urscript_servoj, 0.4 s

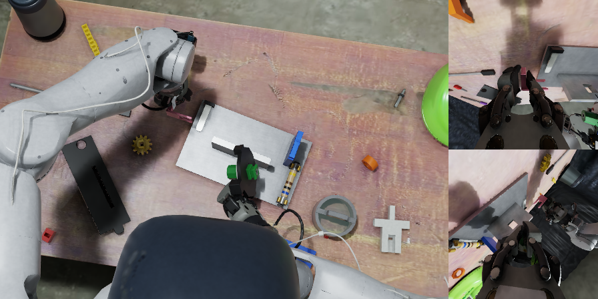R joints -61 -45 3 -117 -154 -27 36, 284 -7 114, 64 51 -57, 13 65 74, 0. L joints 7 -76 23 -52 -21 24 -59, 468 144 76, -7 1 -100, -17 -98 0, 10. Camera 181 -15 1303, 15 2 -99, 15 -99 0
servoj([-1.0583, -0.7787, 0.0452, -2.0490, -2.6892, -0.4734, 0.6300]) # right
rq_move(255) # right
servoj([0.1162, -1.3241, 0.3952, -0.9154, -0.3743, 0.4178, -1.0224]) # left
rq_move(234) # left

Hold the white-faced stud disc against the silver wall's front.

servoj([0.1927, -1.3467, 0.3549, -0.7741, -0.3204, 0.3410, -1.0490]) # left
rq_move(255) # left
